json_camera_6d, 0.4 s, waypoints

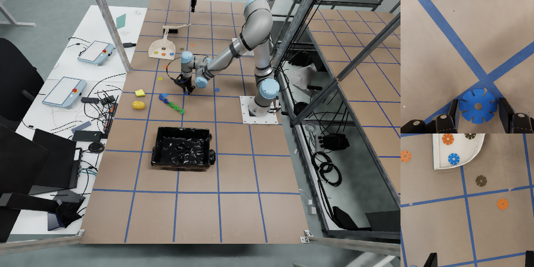R -47 -896 1218, -14 42 90, 15 -89 43, 88. L -103 -320 1311, -5 48 88, -81 -53 24, 45. Camera 1018, 5 -48 -88
{"right": {"position": [-0.047, -0.896, 1.218], "rotation": [-0.980, -0.189, -0.060, 0.145, -0.889, 0.434], "gripper": 0.088}, "left": {"position": [-0.103, -0.320, 1.311], "rotation": [-0.584, 0.699, -0.414, -0.810, -0.533, 0.243], "gripper": 0.045}}

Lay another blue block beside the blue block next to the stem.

{"right": {"position": [-0.047, -0.896, 1.218], "rotation": [-0.980, -0.189, -0.060, 0.145, -0.889, 0.434], "gripper": 0.088}, "left": {"position": [-0.103, -0.319, 1.314], "rotation": [-0.582, 0.701, -0.412, -0.812, -0.530, 0.244], "gripper": 0.044}}
